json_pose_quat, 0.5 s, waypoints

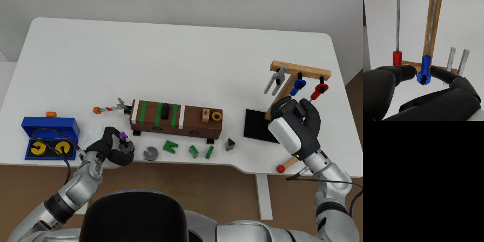R 347 -359 240, 94 -35 0, 35 93 -12, 21, tips -11 93 190, -11 130 192, -17 98 120, -37 101 116, -58 102 120. L 321 98 28, 23 -52 -82, 91 42 -1, 44, tips -6 73 201, -5 132 205, 5 92 125, 26 97 121, 46 101 126. Camera -22 -13 868, 45 -7 -89, -5 -100 5
{"right": {"position": [0.347, -0.359, 0.240], "rotation": [0.688, 0.085, 0.701, -0.168], "gripper": 0.021, "thumb": [-0.011, 0.093, 0.190], "index": [-0.011, 0.130, 0.192], "middle": [-0.017, 0.098, 0.120], "ring": [-0.037, 0.101, 0.116], "little": [-0.058, 0.102, 0.120]}, "left": {"position": [0.321, 0.098, 0.028], "rotation": [0.251, 0.514, 0.804, -0.166], "gripper": 0.044, "thumb": [-0.006, 0.073, 0.201], "index": [-0.005, 0.132, 0.205], "middle": [0.005, 0.092, 0.125], "ring": [0.026, 0.097, 0.121], "little": [0.046, 0.101, 0.126]}}

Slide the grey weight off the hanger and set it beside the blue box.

{"right": {"position": [0.347, -0.359, 0.239], "rotation": [0.688, 0.084, 0.699, -0.175], "gripper": 0.026, "thumb": [-0.011, 0.094, 0.189], "index": [-0.011, 0.129, 0.192]}, "left": {"position": [0.319, 0.099, 0.052], "rotation": [0.253, 0.512, 0.803, -0.170], "gripper": 0.033}}
